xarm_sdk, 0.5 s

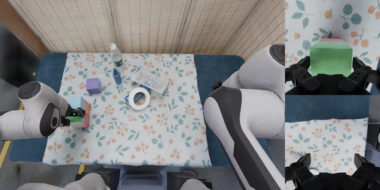R 336 -253 326, 2 1 -100, -100 -1 -2, 85. L 327 367 124, 0 0 -100, -15 99 0, 85. Camera 146 -3 879, 39 3 -92, 5 -100 -1
right.set_servo_cartesian([335.8, -253.0, 325.7, -179.1, 0.3, -89.4])
right.set_gripper_position(849)
left.set_servo_cartesian([327.2, 366.9, 123.8, 179.7, 0.0, -171.2])
left.set_gripper_position(850)

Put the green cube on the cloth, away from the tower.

left.set_servo_cartesian([328.2, 366.5, 117.7, 180.1, -0.1, -171.2])
left.set_gripper_position(244)
